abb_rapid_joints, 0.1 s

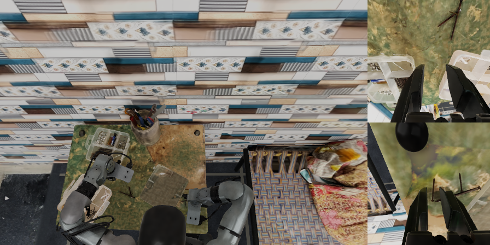R joints -102 -44 118 -21 -12 6 48, 194 -76 14, -1 0 -100, 13 99 -1, 16. L joints -92 84 -85 3 -9 6 -78, 278 252 113, -1 0 -100, -96 27 1, 29. Camera 29 -46 1142, 44 3 -90, 4 -100 -1
T_ROB_R: MoveAbsJ [-102.1,-44.4,117.6,-21.5,-11.6,5.9,47.7], vmax, fine, tool0;
T_ROB_R: g_MoveTo 15.7;
T_ROB_L: MoveAbsJ [-92.3,84.2,-85.5,2.7,-9.3,6.4,-77.6], vmax, fine, tool0;
T_ROB_L: g_MoveTo 28.7;

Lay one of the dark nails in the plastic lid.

T_ROB_R: MoveAbsJ [-100.9,-43.3,117.8,-20.5,-12.1,6.9,47.4], vmax, fine, tool0;
T_ROB_R: g_MoveTo 14.8;
T_ROB_L: g_MoveTo 27.6;
